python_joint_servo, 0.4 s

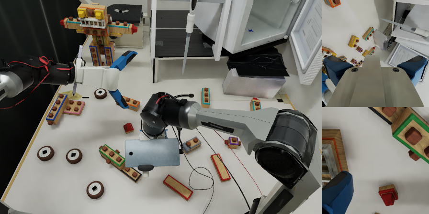R joints 52 96 -67 -14 53 18, 278 -30 58, 28 0 -96, -3 100 0, 41. L joints -4 97 -71 -66 56 118, 405 34 217, 39 -82 -43, 56 -16 81, 47. Camera -136 -16 705, 66 -5 -75, -3 -100 5
right.servo_j([0.914, 1.684, -1.171, -0.239, 0.923, 0.312])
right.gripper.move(0.041)
left.servo_j([-0.064, 1.687, -1.231, -1.161, 0.974, 2.053])
left.gripper.move(0.047)

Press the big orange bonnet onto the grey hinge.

right.servo_j([0.913, 1.685, -1.167, -0.239, 0.923, 0.316])
right.gripper.move(0.035)
left.gripper.move(0.048)
